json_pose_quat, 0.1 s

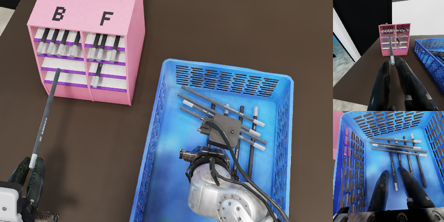R 351 9 52, 63 11 -77, 13 -99 -3, 19. L 217 254 137, 97 19 -18, 19 -98 0, 7. Camera 77 0 730, 43 14 -89, 30 -95 0
{"right": {"position": [0.351, 0.009, 0.052], "rotation": [0.036, -0.939, -0.059, -0.337], "gripper": 0.019}, "left": {"position": [0.217, 0.254, 0.137], "rotation": [0.060, -0.765, -0.074, -0.637], "gripper": 0.007}}

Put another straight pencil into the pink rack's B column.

{"right": {"position": [0.351, 0.008, 0.027], "rotation": [0.041, -0.937, -0.060, -0.342]}, "left": {"position": [0.231, 0.259, 0.134], "rotation": [0.050, -0.771, -0.066, -0.632], "gripper": 0.000}}
